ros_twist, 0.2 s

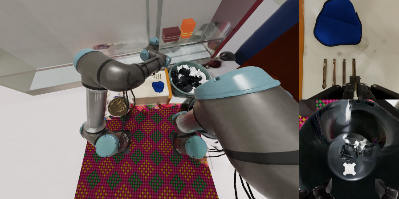R 227 -571 94, -1 0 -100, 100 -8 -1, 87. L 654 -24 32, -16 -3 -99, -4 100 -3, 7. Camera 67 9 747, 38 1 -93, 2 -100 -1

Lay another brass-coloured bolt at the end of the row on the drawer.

right_twist: {linear: {x: 0.000, y: 0.000, z: 0.000}, angular: {x: 0.00, y: 0.00, z: 0.00}}
right_gripper: {position: 0.088}
left_twist: {linear: {x: 0.000, y: 0.000, z: 0.000}, angular: {x: 0.01, y: 0.00, z: 0.01}}
left_gripper: {position: 0.000}
